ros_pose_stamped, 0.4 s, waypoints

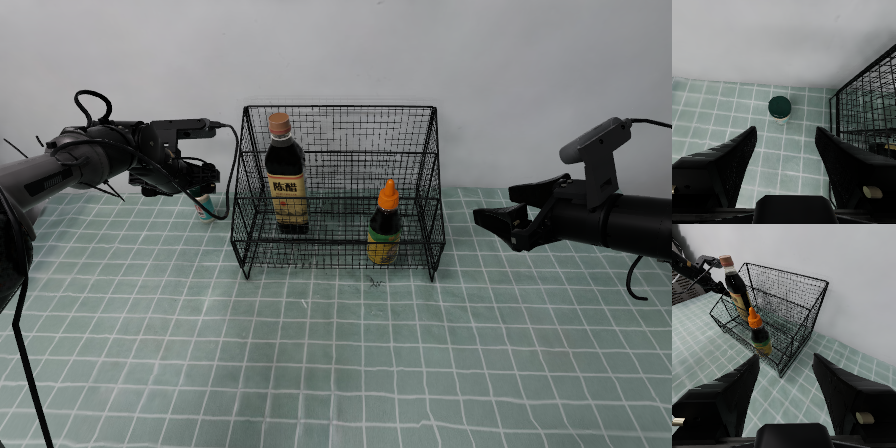R 344 -192 231, 70 51 -49, 59 -81 -1, 67. L 512 304 128, 56 5 -83, 6 -100 -2, 72. Camera 10 23 553, 69 1 -73, 0 -100 -2
right_pose: {position: {x: 0.3440, y: -0.1916, z: 0.2311}, orientation: {x: -0.822, y: -0.265, z: -0.479, w: 0.157}}
right_gripper: {position: 0.0665}
left_pose: {position: {x: 0.5116, y: 0.3044, z: 0.1276}, orientation: {x: -0.956, y: -0.026, z: -0.291, w: 0.020}}
left_gripper: {position: 0.0717}

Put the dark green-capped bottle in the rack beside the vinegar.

right_pose: {position: {x: 0.3439, y: -0.1916, z: 0.2313}, orientation: {x: -0.822, y: -0.265, z: -0.480, w: 0.157}}
right_gripper: {position: 0.0673}
left_pose: {position: {x: 0.5191, y: 0.3088, z: 0.1265}, orientation: {x: -0.955, y: -0.029, z: -0.295, w: 0.012}}
left_gripper: {position: 0.0724}
